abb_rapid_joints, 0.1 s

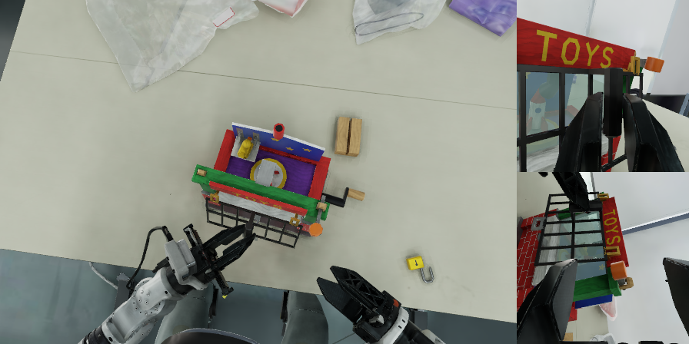R joints 34 -58 -28 -33 -5 -52 14, 166 -111 208, 50 87 -2, 24 -12 96, 59. L joints 12 33 -25 -42 -31 -7 -12, 210 14 171, 66 -71 26, -75 -62 21, 12. Camera 141 -16 837, 24 4 -97, 17 -98 0
T_ROB_R: MoveAbsJ [33.9,-58.0,-27.8,-33.3,-4.8,-52.4,14.0], vmax, fine, tool0;
T_ROB_R: g_MoveTo 59.4;
T_ROB_L: MoveAbsJ [11.9,32.9,-25.0,-42.1,-30.6,-7.3,-12.0], vmax, fine, tool0;
T_ROB_L: g_MoveTo 11.7;

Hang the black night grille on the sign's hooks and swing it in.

T_ROB_R: g_MoveTo 59.6;
T_ROB_L: MoveAbsJ [10.6,32.5,-25.0,-41.1,-31.1,-6.9,-12.0], vmax, fine, tool0;
T_ROB_L: g_MoveTo 0.0;
